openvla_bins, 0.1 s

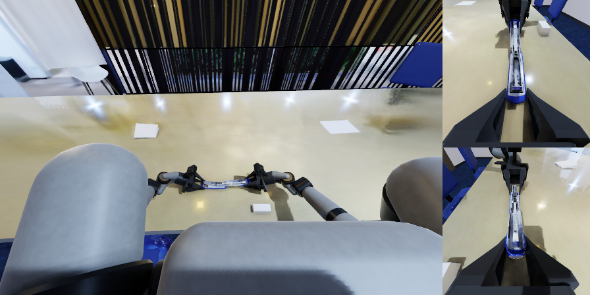R 118 172 721, -90 28 33, 3 -73 69, 30. L -90 185 737, 89 34 31, -3 72 -69, 35. Base. Camera 672, 0 -69 -72

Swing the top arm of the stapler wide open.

127 128 128 129 128 128 73 128 128 128 128 128 128 83 128 128 128
